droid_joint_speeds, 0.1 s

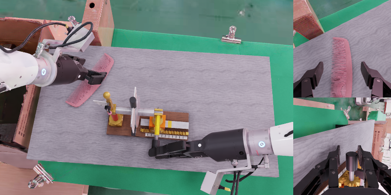R joints -88 54 67 38 -9 -76 -123, 356 -13 203, -9 87 -49, 0 49 87, 32. L joints 58 -53 -64 -75 83 40 -98, 584 184 223, 44 -25 -86, -48 -88 1, 73. Camera 232 3 990, 34 3 -94, 8 -100 0

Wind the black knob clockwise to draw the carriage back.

[0.06, -0.02, -0.03, 0.09, -0.03, 0.08, 0.04, 0.66, 0.00, 0.00, 0.00, 0.00, 0.00, 0.00, 0.00, 0.24]
